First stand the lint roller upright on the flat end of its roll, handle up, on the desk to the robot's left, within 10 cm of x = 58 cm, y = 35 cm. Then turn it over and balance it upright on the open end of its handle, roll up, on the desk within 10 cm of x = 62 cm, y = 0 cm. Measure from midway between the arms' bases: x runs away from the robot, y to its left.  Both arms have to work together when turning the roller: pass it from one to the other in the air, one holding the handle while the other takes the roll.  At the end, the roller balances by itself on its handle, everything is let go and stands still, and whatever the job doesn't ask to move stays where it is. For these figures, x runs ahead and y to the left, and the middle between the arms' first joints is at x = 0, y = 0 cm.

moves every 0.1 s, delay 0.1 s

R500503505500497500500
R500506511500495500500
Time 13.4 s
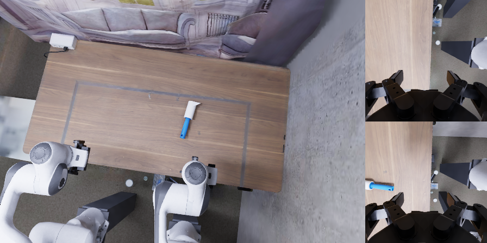C579 R512788248500600498486498401085e496702133 L389789266501600500485500401085e372703149

R500513525500488500500
R500522538499482501500
R500534558498473501500
R501543573497467501500
R502551586496462500500
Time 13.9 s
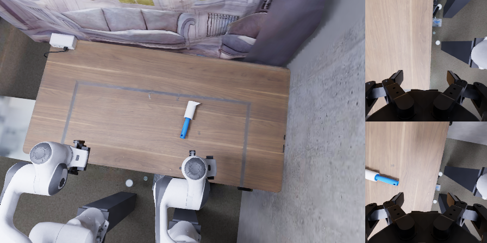C579 R512793260500600503510503401085e498699145 L389789266501600500485500401085e372703149

R504555593495459499500
R504557596496458498500
R505557598496457498500
R504556597497457498500
R504554597498457499500
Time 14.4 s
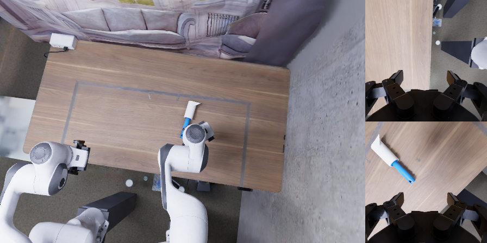C579 R513811291500600501560501420085e503698182 L389789266501600500485500401085e372703149

R503552595498458499500
R501551593499460500500
R499545582499465501500
R497541573499470501500
R498531554499478502500
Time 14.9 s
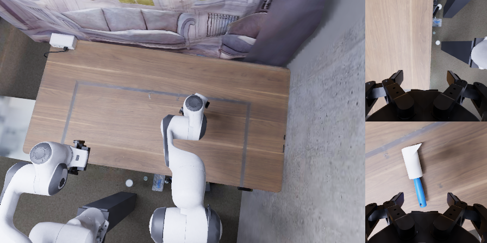C579 R514827321501600501591499458085e504709212 L389789266501600500485500401085e372703149

R500523540499484502500
R501513523498491501500
R501507512498495501500
R500503505498497501500
R499503502498498501500
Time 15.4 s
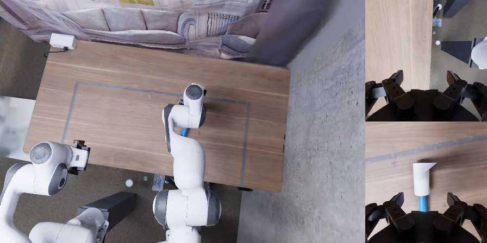C579 R514832331501600502595500469085e505717223 L389789266501600500485500401085e372703149

R499504500498498501500
R499505500498498501500
R500505500
R501504501
R501503502
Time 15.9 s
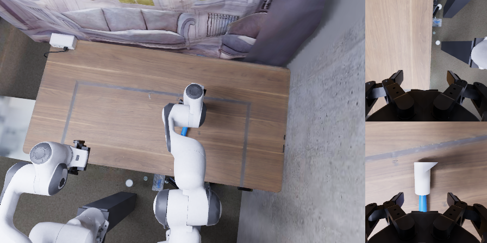C579 R514832331500600500596500471085e505718223 L389789266501600500485500401085e372703149

R501502502
hold
hold
hold
hold
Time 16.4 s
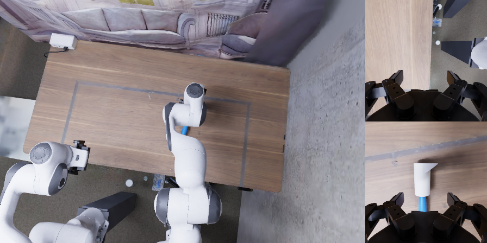C579 R514833331499600500596501471085e506719224 L389789266501600500485500401085e372703149

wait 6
R498505499500500500495
R497512499500500500495
R493530500
R490548501500499500500
R491562502
R494570503
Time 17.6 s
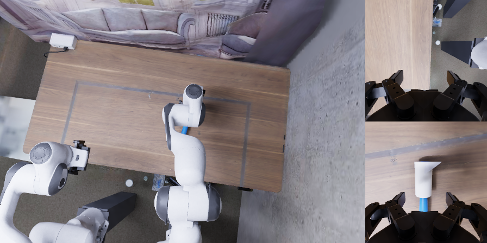C579 R512841331499600498596501472080e506722227 L389789266501600500485500401085e372703149

R497559503
R499544504
R500522505
R500507507
R500498508
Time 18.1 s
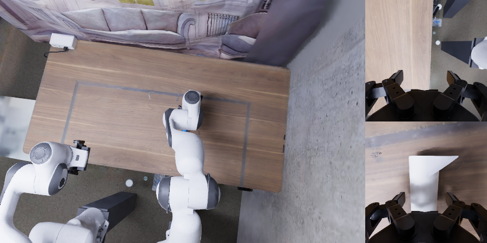C579 R511859330499600497596501472080e506730233 L389789266501600500485500401085e372703149

R500497508
R500498506
R500500504
R499501503
R499501502
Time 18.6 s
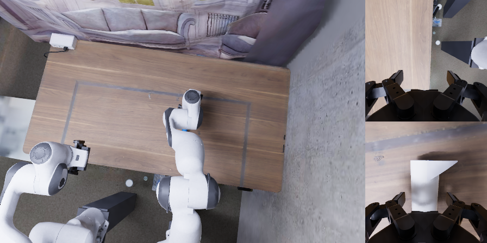C579 R511857331499600499596501473080e506730233 L389789266501600500485500401085e372703149

hold
R499502499
R499502499
R500502499
R500502498
